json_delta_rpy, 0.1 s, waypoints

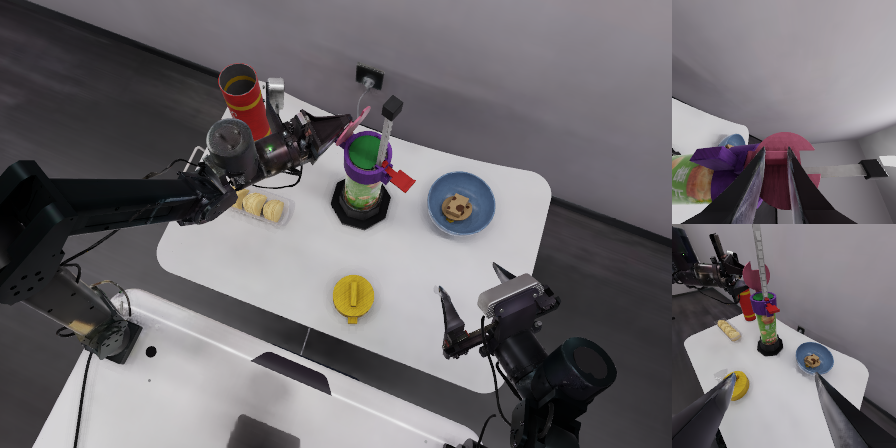R 257 -211 242, 69 64 -34, 68 -73 0, 87. L 424 48 268, 76 -65 -7, -6 -18 98, 24. Camera 75 -68 912, 28 10 -95, 34 -94 0

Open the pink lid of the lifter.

{"right": {"position": {"x": -0.2, "y": 0.4, "z": -0.3}, "rotation": {"roll": 0.0, "pitch": -0.1, "yaw": 0.0}, "grip": 1.00}, "left": {"position": {"x": 4.3, "y": 12.5, "z": -5.5}, "rotation": {"roll": -22.2, "pitch": 7.9, "yaw": -2.0}, "grip": 0.24}}
